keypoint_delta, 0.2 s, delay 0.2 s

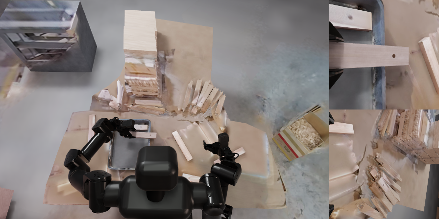R 302 1168 444, -23 56 80, 96 1 27, 107. L -203 1354 541, 59 81 -3, -5 0 -100, 42. Camera 1428, 1 88 48, 100 -1 0

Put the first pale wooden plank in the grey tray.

L465501509501500517498500486
